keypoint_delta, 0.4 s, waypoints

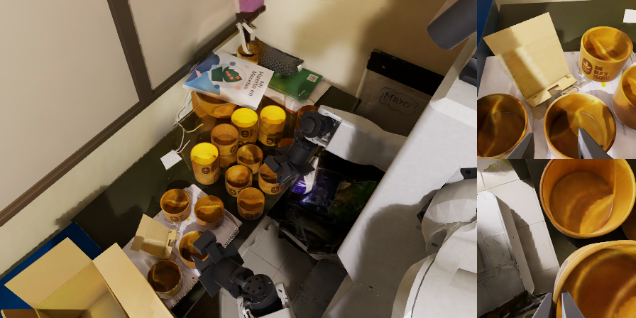R 120 859 530, -37 89 -28, -57 2 82, 6. L -92 795 294, -64 50 58, 67 0 74, 27. Camera 974, 0 82 58, 100 0 0

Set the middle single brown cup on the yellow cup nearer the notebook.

R448471522492500510499499501 L499500498504502503498502497
